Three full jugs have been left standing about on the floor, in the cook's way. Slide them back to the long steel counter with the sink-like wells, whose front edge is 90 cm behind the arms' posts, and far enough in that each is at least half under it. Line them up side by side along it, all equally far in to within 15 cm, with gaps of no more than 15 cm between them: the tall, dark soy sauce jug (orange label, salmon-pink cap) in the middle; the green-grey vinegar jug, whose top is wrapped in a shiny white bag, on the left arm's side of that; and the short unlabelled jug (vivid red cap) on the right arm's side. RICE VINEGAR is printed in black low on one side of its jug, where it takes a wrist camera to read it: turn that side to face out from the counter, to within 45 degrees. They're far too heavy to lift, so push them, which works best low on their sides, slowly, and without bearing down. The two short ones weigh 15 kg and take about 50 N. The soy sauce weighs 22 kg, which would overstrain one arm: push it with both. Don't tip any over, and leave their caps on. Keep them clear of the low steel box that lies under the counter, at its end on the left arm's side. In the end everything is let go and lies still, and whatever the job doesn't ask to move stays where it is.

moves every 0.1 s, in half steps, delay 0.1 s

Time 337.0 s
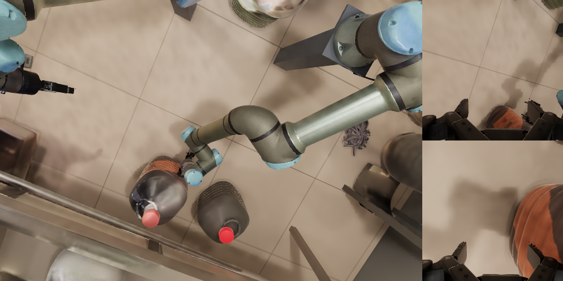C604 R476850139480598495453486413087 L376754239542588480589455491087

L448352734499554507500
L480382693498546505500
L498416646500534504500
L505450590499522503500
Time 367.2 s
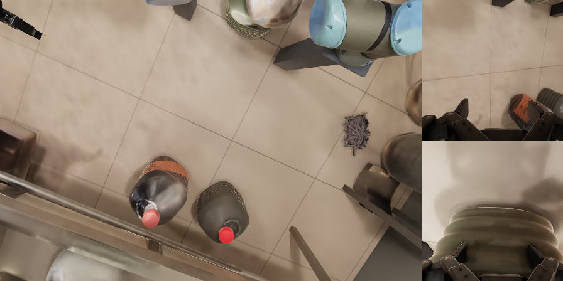C604 R585859371467577445591511460087 L370727283529589466582458461087

R481494458494500496500
R486490469
R483492457493500499500
R484488465
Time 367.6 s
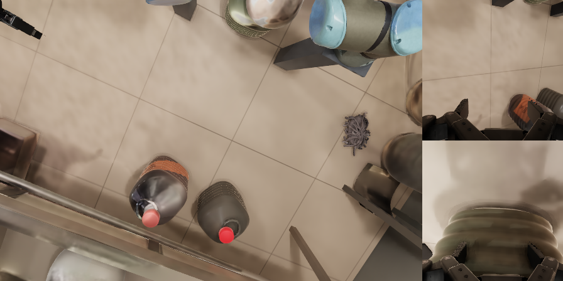C604 R584859370468578446591510460087 L370727283529589466582458461087

R500500500500500500500
R500500500
R502512505
R501508508
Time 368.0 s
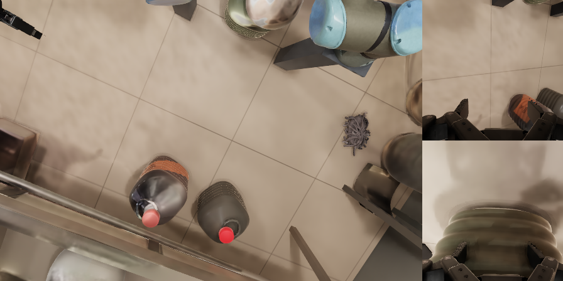C604 R584859369468577445591509460087 L370727283529589466582458461087

R501504506
hold
hold
R494498492496498500500
R487498482492496501500
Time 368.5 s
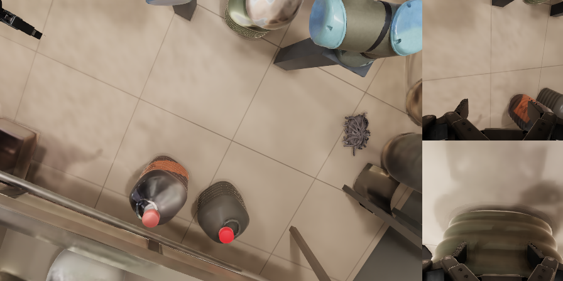C604 R584860369468577445591509460087 L370727283529589466582458461087

R487500482494496501500
R491500484
R491500480
R490498478
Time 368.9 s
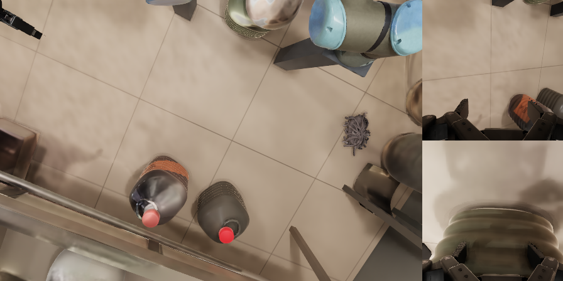C604 R583859369469576444592509461088 L370727283529589466582458461087

R489498476
R490496474
R492496473
R491496471495500498500
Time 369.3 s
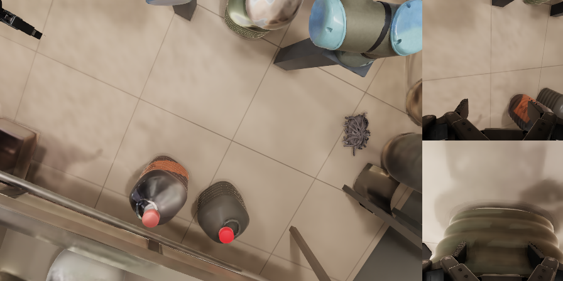C604 R582859368469577444592509461088 L370727283529589466582458461087

R492496468495500498500
R491496467495500498500
R491496467493500499500
R492496468493500499500
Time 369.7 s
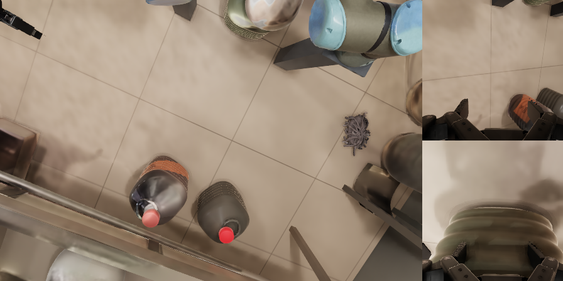C604 R582858367470577444592508461088 L370727283529589466582458461087

R492496468
R491496467
R489496461496500500500
R490494463
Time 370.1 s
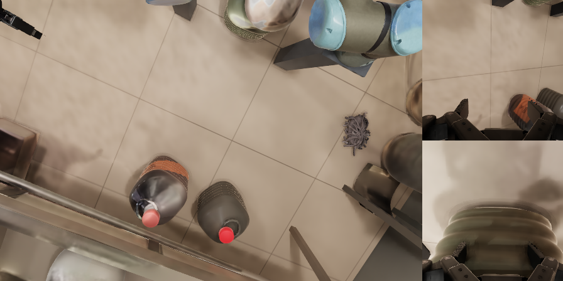C604 R582858368470578445592507461087 L370727283529589466582458461087

R486496449493500499500
R486492460
R483496448492500497500
R486494458495502498500
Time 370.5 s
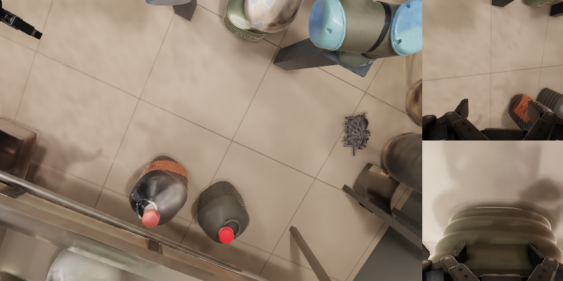C604 R582858366470578445592507460088 L370727283529589466582458461087

R481496449492502497500
R480494456494502496500
R500500500500500500500
R500500500500500500500
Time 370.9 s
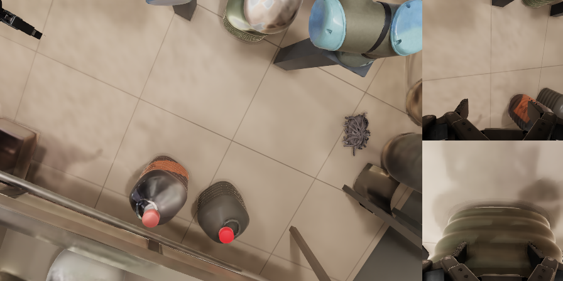C604 R581858364471579445591505459087 L370727283529589466582458461087

R505506502
R504504505
R504504505
R498498490498504501500
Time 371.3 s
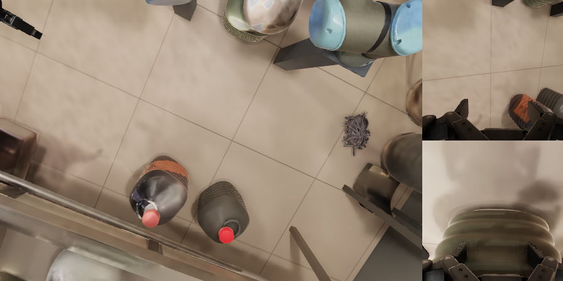C604 R582858365471578445591506460087 L370727283529589466582458461087

R495498478496508502500
R495498478496508502500
R496500482496506502500
R496498477
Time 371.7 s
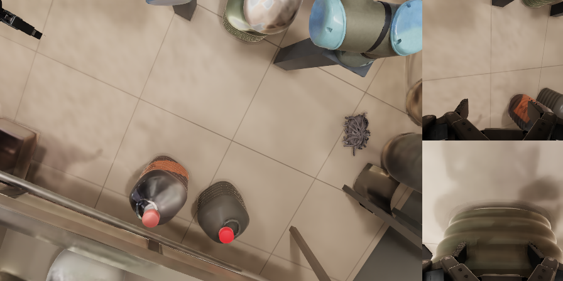C604 R582858364468578446590506456088 L370727283529590466582458461087

R495498474
R493498470
R491498471
R491498471495500498500
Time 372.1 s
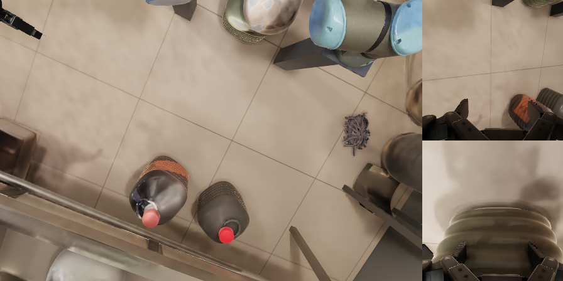C604 R582858363467578447589507455088 L370727283529590466582458461087

R489496472
R489496470
R486496465
R487494466
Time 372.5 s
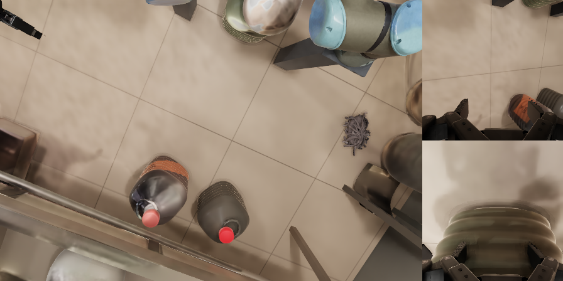C604 R582858363468578447589506455088 L370727283529590466582458461087

R500500500500500500500
R500500500
R503508507
R501504508
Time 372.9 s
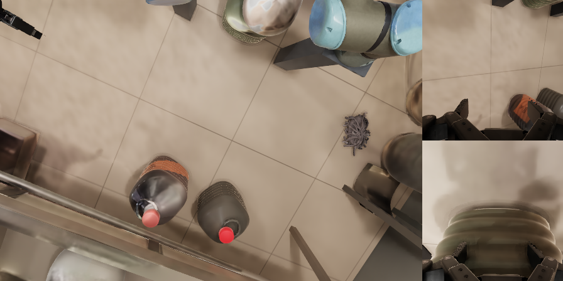C604 R582858362468578447589506455087 L370727283529590466582458461087

R503504507
R495498489496496500500
R491498480493494499500
R488498479493494499500
